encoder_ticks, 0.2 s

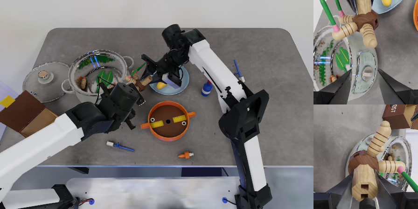R joints 29 132 134 -70 -43 -142, 402 40 179, -11 71 -70, 8 70 70, 26. L joints -47 78 66 -40 -33 24, 310 118 198, 72 0 -70, -60 -50 -62, 35. Camera -3 3 739, 47 0 -88, -2 -100 0
2378,3555,3576,1250,1563,433,26,1518,2940,2800,1588,1671,2324,35

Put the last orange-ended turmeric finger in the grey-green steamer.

2378,3555,3576,1250,1563,433,0,1507,2964,2805,1637,1654,2364,36
